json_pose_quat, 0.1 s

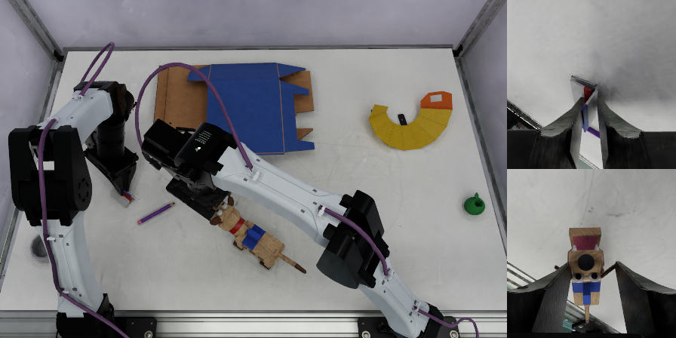R 249 81 127, 16 13 -98, 83 -56 6, 48. L 325 325 16, -33 26 -91, 70 -58 -42, 14. Camera -25 -3 869, 42 1 -91, 0 -100 -1
{"right": {"position": [0.249, 0.081, 0.127], "rotation": [0.019, -0.877, -0.469, -0.103], "gripper": 0.048}, "left": {"position": [0.325, 0.325, 0.016], "rotation": [0.193, -0.883, -0.417, 0.098], "gripper": 0.014}}

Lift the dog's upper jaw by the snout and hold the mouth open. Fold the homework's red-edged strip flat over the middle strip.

{"right": {"position": [0.247, 0.096, 0.131], "rotation": [0.063, -0.878, -0.459, -0.121]}, "left": {"position": [0.329, 0.321, 0.013], "rotation": [0.187, -0.884, -0.417, 0.092]}}
